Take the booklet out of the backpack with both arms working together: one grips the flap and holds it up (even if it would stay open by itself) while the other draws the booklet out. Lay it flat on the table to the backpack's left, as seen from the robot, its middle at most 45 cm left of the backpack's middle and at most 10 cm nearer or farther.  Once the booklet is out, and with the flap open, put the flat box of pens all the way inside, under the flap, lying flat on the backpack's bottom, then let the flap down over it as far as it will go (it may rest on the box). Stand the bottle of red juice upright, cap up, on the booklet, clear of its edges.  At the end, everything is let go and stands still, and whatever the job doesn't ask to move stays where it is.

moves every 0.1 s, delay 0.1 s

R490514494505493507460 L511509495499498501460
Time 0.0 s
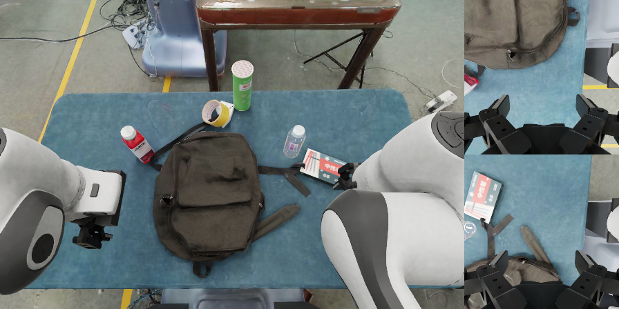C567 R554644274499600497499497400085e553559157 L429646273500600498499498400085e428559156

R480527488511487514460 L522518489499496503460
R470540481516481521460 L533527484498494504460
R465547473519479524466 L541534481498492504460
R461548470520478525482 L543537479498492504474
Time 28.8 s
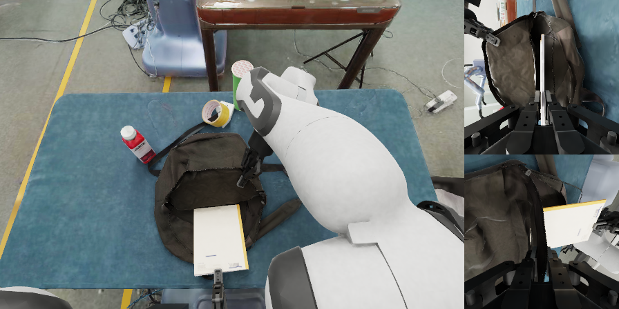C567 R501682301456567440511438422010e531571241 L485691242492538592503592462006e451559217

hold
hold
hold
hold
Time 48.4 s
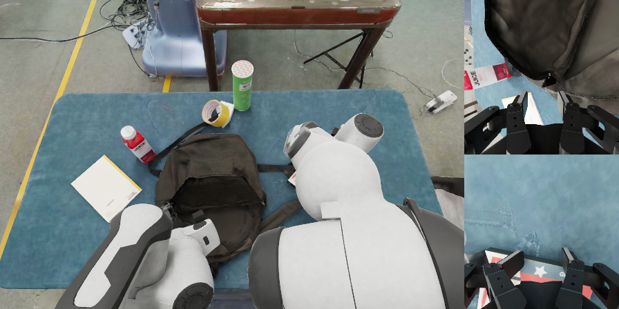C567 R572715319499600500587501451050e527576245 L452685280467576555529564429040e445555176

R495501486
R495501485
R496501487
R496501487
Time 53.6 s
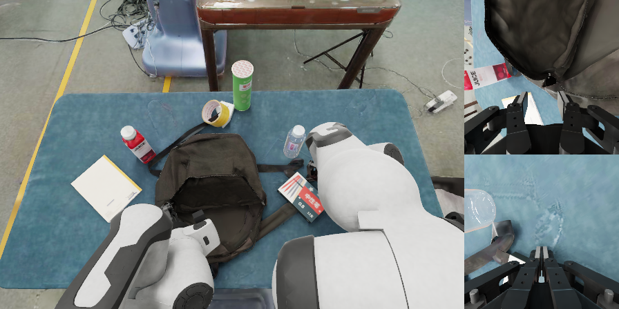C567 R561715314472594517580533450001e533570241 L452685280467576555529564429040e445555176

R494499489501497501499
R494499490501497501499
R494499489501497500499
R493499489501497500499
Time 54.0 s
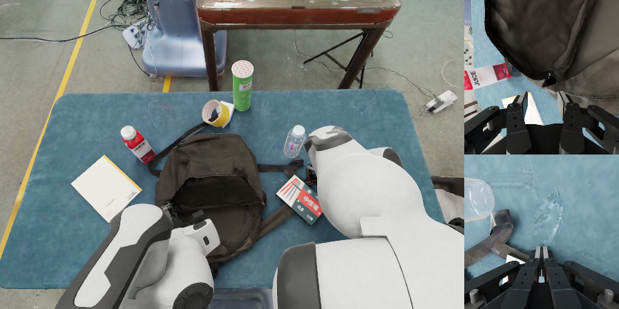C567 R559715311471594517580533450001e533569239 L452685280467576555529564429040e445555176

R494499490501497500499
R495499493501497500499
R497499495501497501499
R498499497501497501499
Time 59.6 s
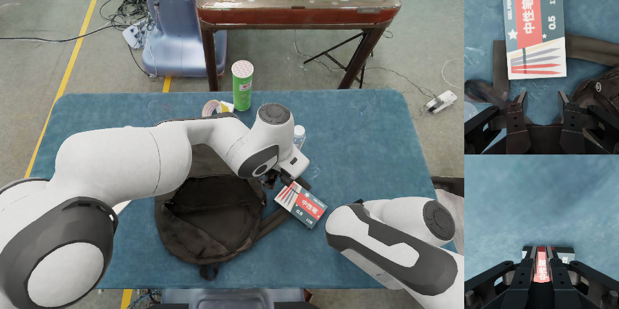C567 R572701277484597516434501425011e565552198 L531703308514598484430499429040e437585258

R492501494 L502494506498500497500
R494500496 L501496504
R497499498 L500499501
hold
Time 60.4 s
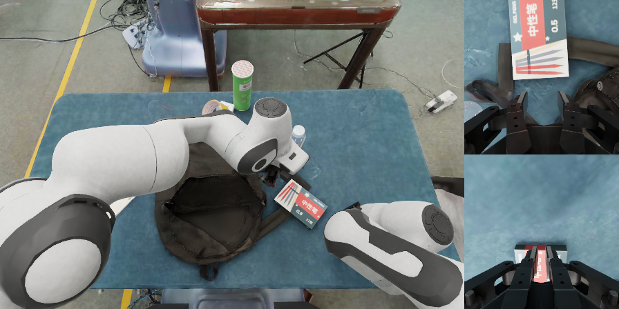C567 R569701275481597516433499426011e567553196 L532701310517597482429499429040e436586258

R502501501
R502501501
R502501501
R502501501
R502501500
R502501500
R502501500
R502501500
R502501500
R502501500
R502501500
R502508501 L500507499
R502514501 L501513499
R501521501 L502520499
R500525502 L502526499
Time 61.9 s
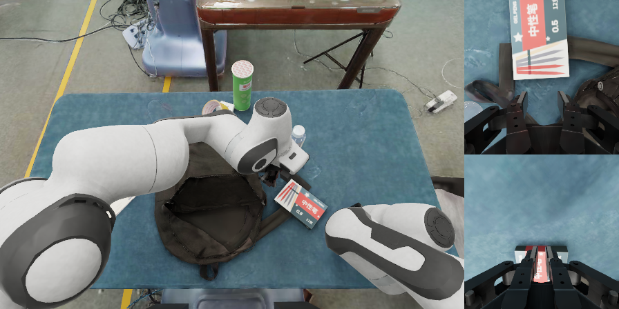C567 R569702275480596517433499426011e567553198 L532702310517597482429499429040e436586258

R501524504498500497500 L503528500
R503520506498499495500 L505526502
R504517508498499495500 L506524503503501499500
R504516509498498496500e418514546 L506522505504501500500
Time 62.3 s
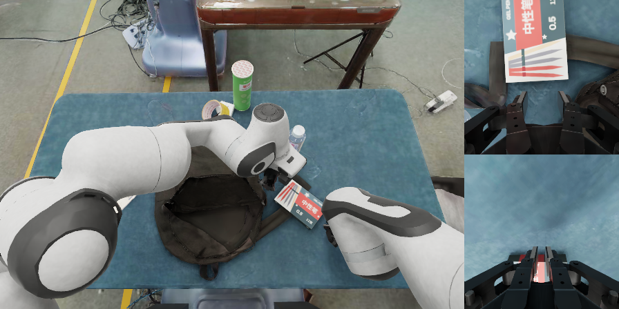C567 R568708274479596518432498427011e559554210 L531708308517596479430497429040e436589260

R503516507498499497500e431516538 L506520505504501500500
R500515506 L507519505504500500500
R495512506 L508515504504500500500
R492509507 L509513503504500500500
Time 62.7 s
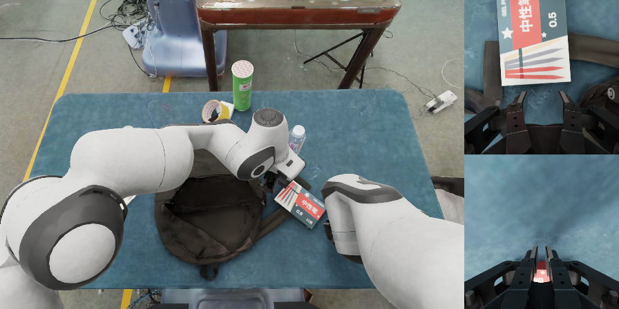C567 R570712276482597516432500426011e542557220 L532712307517596479429498430040e437591262

R490506509 L511510501504500500500
R488504511 L512508500504499500500
R486503513 L514507498504499501500
R484502514 L515507496504499501500
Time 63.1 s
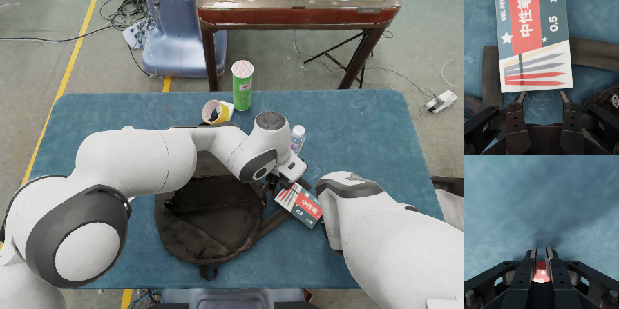C567 R568713277484597515433501426011e537559222 L534713306518596479428498430040e438592262

R483503514 L516507495504499501500
R482503514 L516507494504499500500
R481503514 L516507494503499500500
R481502513500501503500 L516507494503498500500
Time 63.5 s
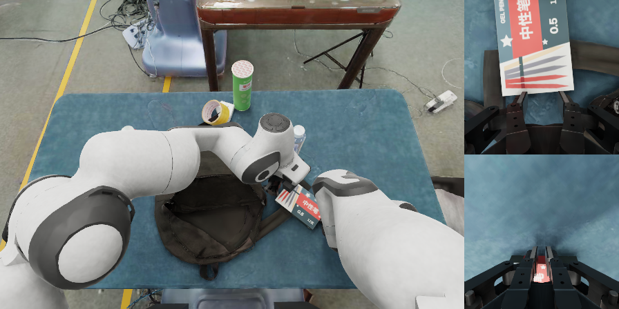C567 R568713279484598515433501426011e536559223 L535713305517597480428498430040e439592262

R481492513501500503500 L514496493503498500500
R480481513501500504500 L514486492503497500500
R480475513501497505500 L512480491502496500500
R477472512502496507500 L509476491502494501500
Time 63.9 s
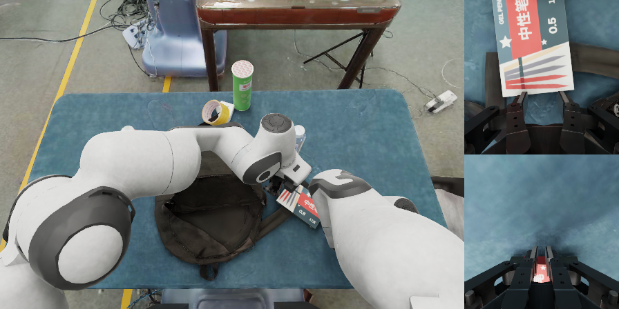C567 R570712280488598513434502425011e537559222 L536712305517597480429498430040e439592261

R471474508502496511500 L504475490501493501500
R467477505503496513500e601486447 L501476488500492501500
R468469506503493515500e591490439 L498470485499489501500
R472459510504491515500 L497465481498487501500
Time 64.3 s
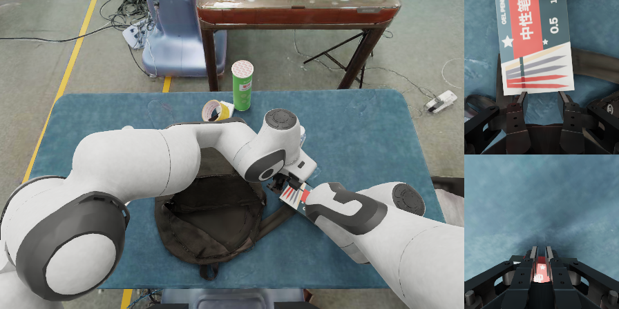C567 R571707281490599508439500421011e552554214 L537706306517597483433498426040e439588259

R475450513504489514500 L498460478497485501500
R477445514503488512500 L499457476497485502500
R477444514502487510500 L499457475497484502500
R476445514501486508500 L499459475497484501500
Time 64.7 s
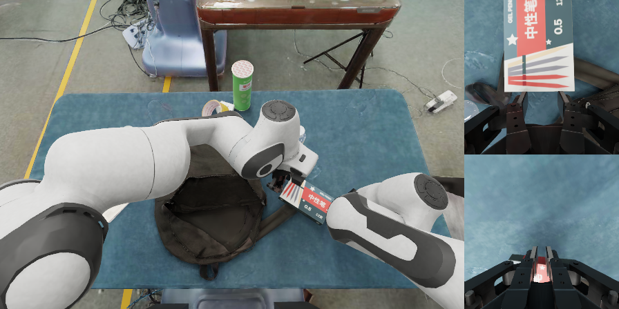C567 R570698282482598506448495415011e567553201 L534695304517597482443495418040e435582255

R467452506500486507500 L492466468498484500500
R459459498501485506500 L484473461499483499500
R446469487501482505500e525510455 L472483449499480499500
R436476479501479505500e527511456 L463490441501477499500
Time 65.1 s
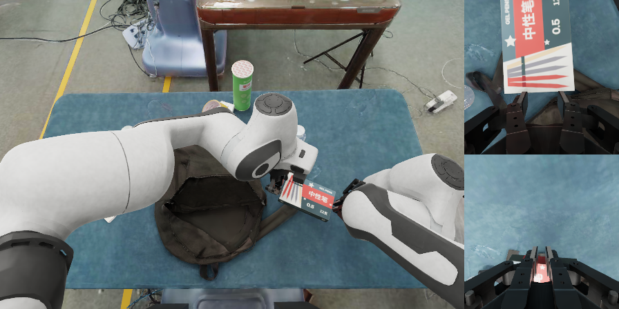C567 R569688284480598502461493408011e572554191 L530684299518597482455491411040e431573246

R427483476501478506500 L455498440502475499500e492448420
R419488475501478507500 L451502445504475500500
R431490481501484507500 L463506460505481501500
R437492485501486507500 L471510472506485503500
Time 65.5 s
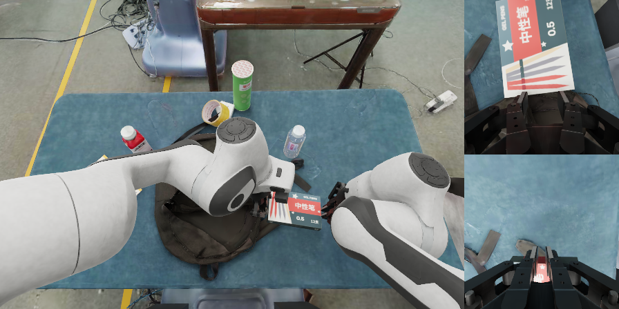C567 R558685279480598497480493402011e575555186 L517681284524595482475488404040e426561230

R443493489501488507500 L479510480506487502500
R446494491501488506500 L482508484505487500500
R444495491501488506500 L481507486504487498500e479496486
R434501493500485506500 L470511486503483497500e463500492
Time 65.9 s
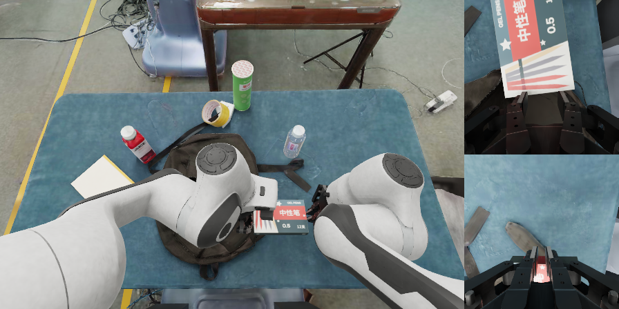C567 R548686277481598494492493401011e576555187 L507684277521597488486490401040e427555216

R424507495500483507500 L461513485503481497500
R418513494500487506500 L456513485502485495500
R418519491498491504500 L457510487502490493500
R422523488497495502500 L459507491502494491500
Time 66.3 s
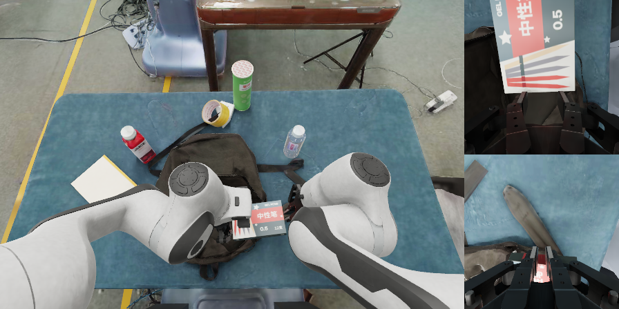C567 R531686278477597494505495400011e574554193 L490691273517598491500491400040e420554212

R424524487497497501500 L461505493503496491500
R431521488498497500500 L468503494504497491500
R437518489498497500500 L473502496504499492500e453510490
R448513490498497500500 L485500497505499492500e460510492
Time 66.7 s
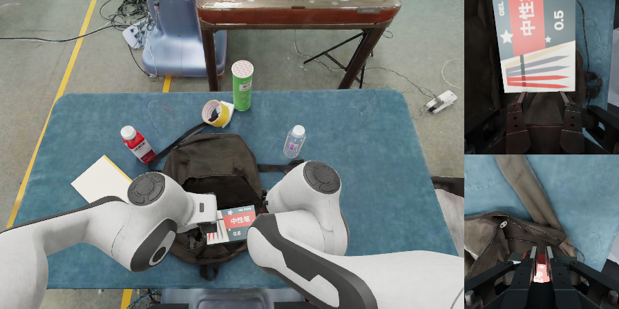C567 R513693276476597493507494400011e564553203 L471696271518598490504489401040e409556210

R457509491498498501500 L495498498504499492500
R469504493 L506495498504499492500
R476500493498498502500 L514493499504500493500
R479496493498498503500 L517493499505500494500
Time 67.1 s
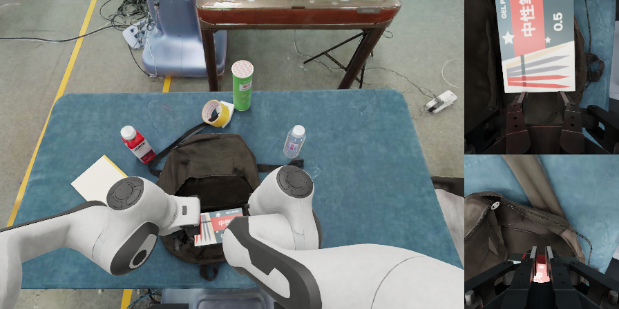C567 R506697275479597492507494400011e554553207 L464698270520598490505489401040e403557208

R480495493499498503500 L517493499504500494500
R479494492498498504500 L517494499504500494500
R479494492498498503500 L517494498504500494500
R479494492498498503500 L517494498504500494500
R479494492498498503500 L517494498504500494500
R478506492498498503500 L516505499504500494500
R478517492498498503500 L515517500504500494500
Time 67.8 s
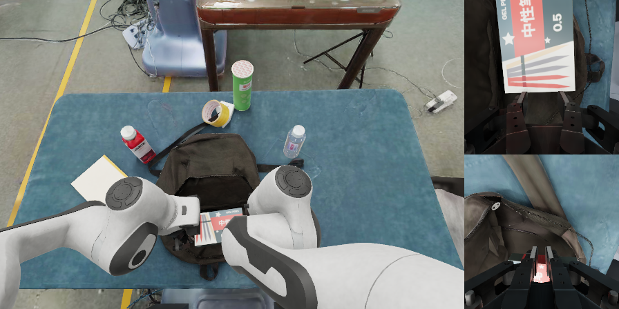C567 R506697275479597492507494400011e552553208 L464698270520598491505490401040e403557208

R477525493499498503500 L515525500504500495500
R477529494 L516529501503499496500
R477527495499497499500 L515526503504499498500
R476523496499497499500 L514521504504500500500
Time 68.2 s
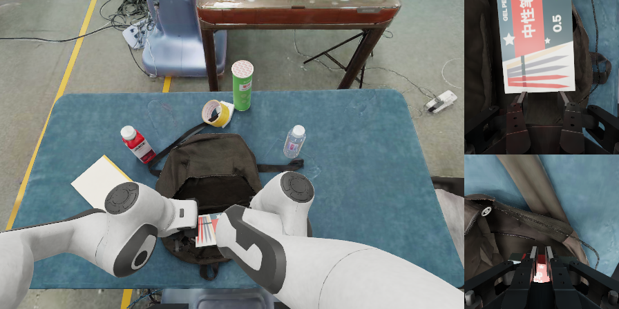C567 R506704274476597492507494400011e542554211 L464705269525596491504489401040e404558215

R475516496 L513515505504500500500
R474511496498498502500 L512510506504500500500
R474505496498499503500 L512505506503499499500
R473500496498499504500 L511502504503499499500e503503509
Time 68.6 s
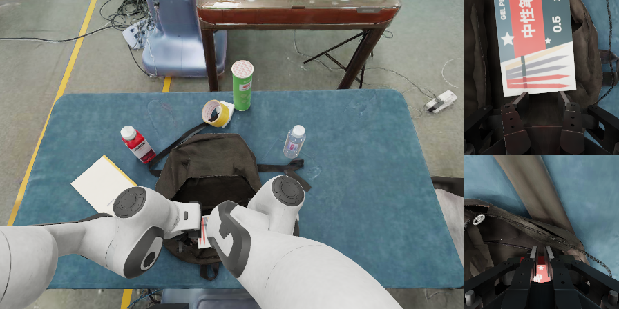C567 R506710275480598493508494401011e531557213 L465710270524597492504491401040e409559221

R482498497498499505500 L504500504503499498500
R491497499498499505500 L496499504503499498500
R500498501497500505500 L489499504503499498500
R509498503497500505500 L483500503502499498500
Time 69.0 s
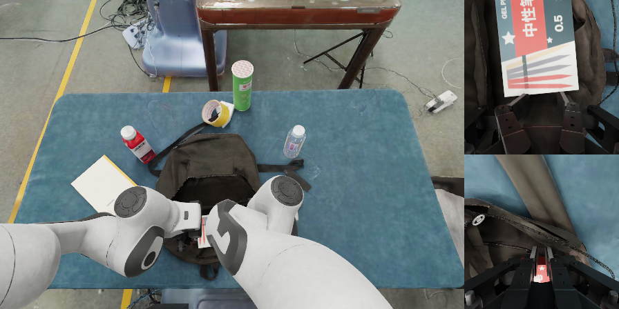C567 R506711275480598493509494401011e530558213 L464710271523597493503492400040e409559222

R508498503498500504500 L485500501
R505498502498500504500 L491501497
R501485499498500503500 L496488494
R500472498498500503500 L499475492
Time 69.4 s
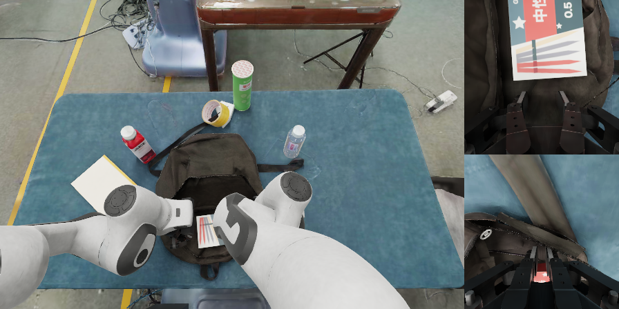C567 R510711276479597492509494401011e532557214 L460710273524597494505493400040e407559220

R498457500496501504533 L499471490501504499500
R492445498494502508533 L498472490501506499500
R486435499489502511533 L504483485502513500500
R484429503485501512520 L511492481502519500500
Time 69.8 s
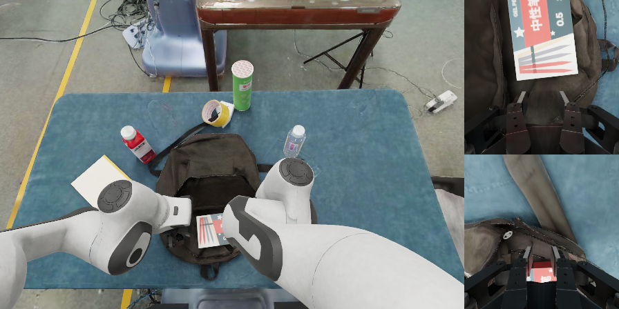C567 R513702280484598489510490401032e543555212 L459702273522597494500494400040e403558212

R486426512482501510506 L517499478503525500500e486505501
R489427519481500507500 L518504477503528501500e491505506
R491440528481500504500 L518506476504529502500
R490453534481499502500 L519507477503529502500
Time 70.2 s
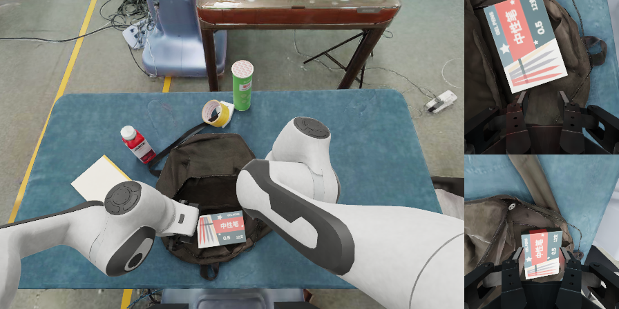C567 R510681283474592472512474404045e555553209 L463700270519598493477498403040e401558210

R487477545481499501500 L518508477503529502500
R485498556481497500500 L516508478503529503500
R486516559482495497500 L514508479504529503500
R487527558483494496500 L513509480504529504500e503503513
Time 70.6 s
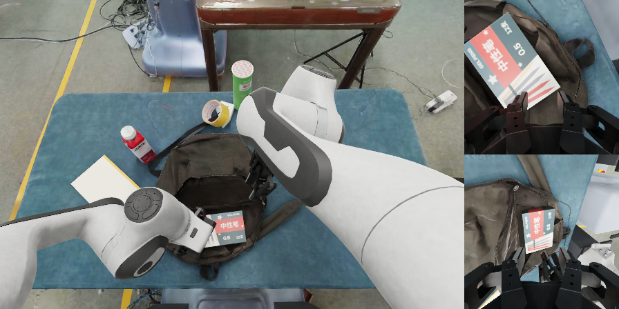C567 R507668294467584457512458410045e541557217 L470700266516598492450501413040e402558213

R487528547485494498500 L512509481504529504500e504503513
R487520536488495500500 L513509481504529504500
R489508523493497502500 L514507483504530503500
R489496513496499503500 L514507485504530504500
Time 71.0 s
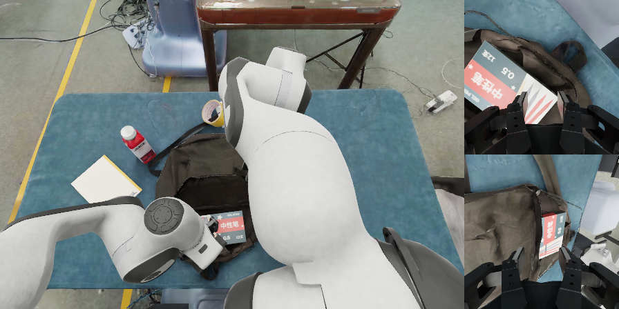C567 R506677307475579444513446417045e520572235 L475702261510599493427503431040e405558216

R489489506498499505500 L513507486505530504500
R488487501499500505500 L512507488505529504500e512501512
R489489500499500505500 L511508489506529505500e514501512
R490491499498500505500 L510508489506529505500
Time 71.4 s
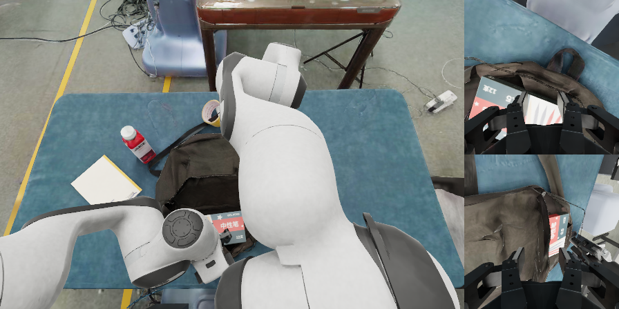C567 R505677310476578443514445418045e518576239 L481702257507600495411504455040e407559218

R492492499499500504500 L510507490505527505500
R494495499499500503500 L509507491505525504500
R497497499 L505506494504519504500
R498499499 L502506497504515504500
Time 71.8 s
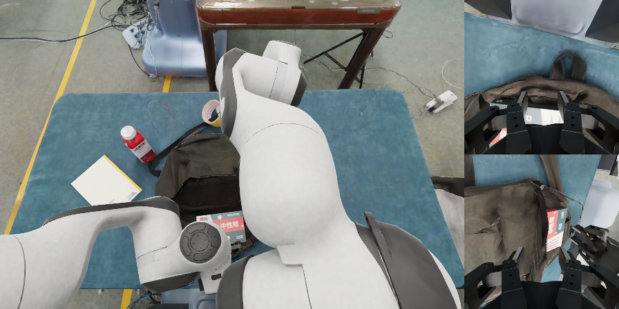C567 R503676310473577442515444419045e518576239 L485703254504600497402503480040e410559221

L498506500504510504500
L495506502503506503500e508499502
L494506503503504503500e506499502
L493506502502503503500
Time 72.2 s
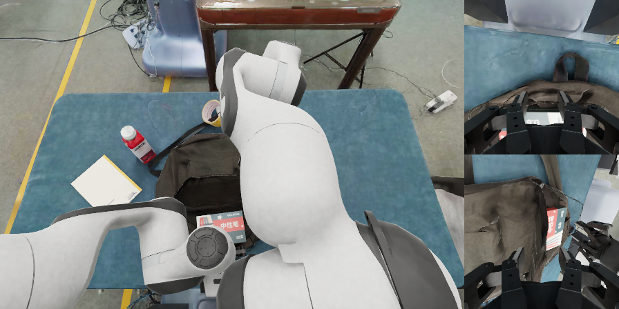C567 R503676309473576442516444419045e518576239 L487703253503600498401502488040e411559222

L494505501502503503500
L496505500502502502500
L497504500
L498503500
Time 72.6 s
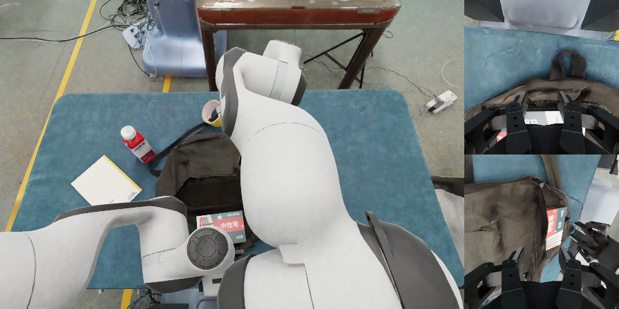C567 R503675309473576442516444419045e518576239 L486704253501600499400501491040e411559223

L499502500
L499501500
hold
hold
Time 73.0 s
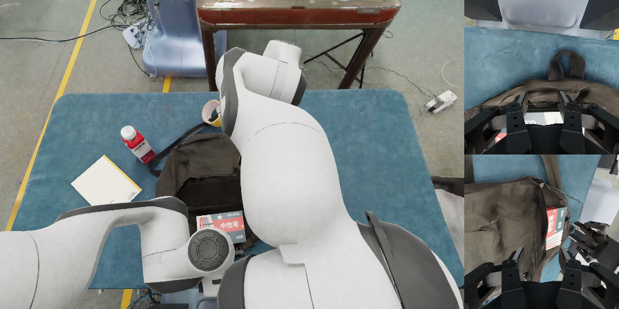C567 R503675309473576442516444419045e518576239 L485705253500600500400500491040e412559223

hold
hold
hold
L502499499
hold
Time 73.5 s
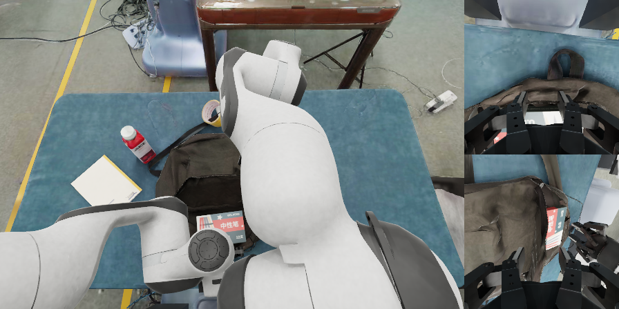C567 R503675309473576442516444419045e518576239 L485705253500600500400500490040e413559223

hold
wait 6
R497507494
R495515489
R492522484 L499504501
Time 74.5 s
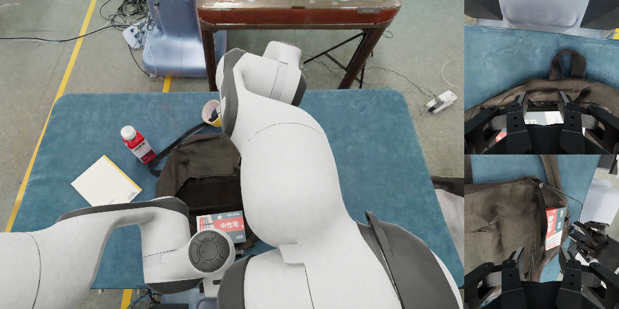C567 R503676309473576441516443419045e518576239 L486705253500600500400500490040e413559223

R490526481 L499508502
R488527480 L499512503
R487525480 L500515503
R490519496497500501494 L501515504e517504514
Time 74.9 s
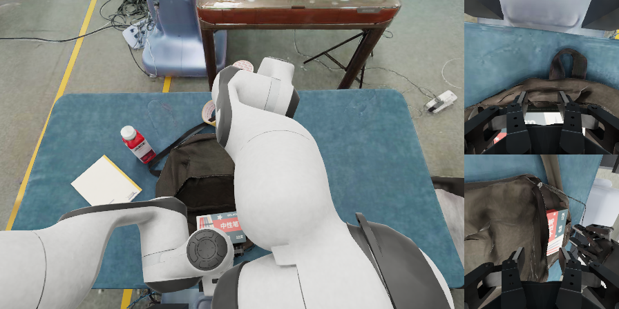C567 R501684303474576440515442420045e517576239 L485706254501600500401501489040e414559223

R493514512491501501494 L502514506e515505516
R497513527488501501494 L503511508
R501517538485501499500 L504509509
R502525543484501498500 L504506511
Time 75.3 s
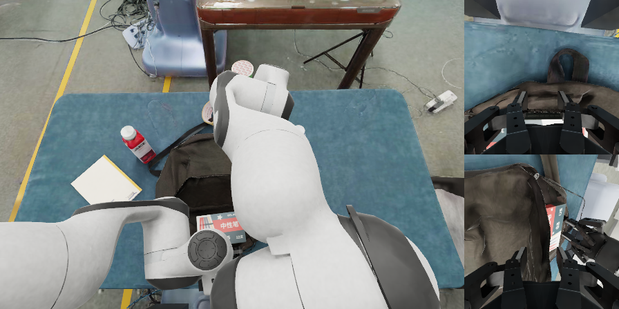C567 R498686302471570435515436425039e517580242 L485710254501600500401501490040e418560226

R500531542484500497500 L504504513
R499529532488498497500 L504503514
R498523521493497497500 L504502514
R496515513497497497500 L504503514
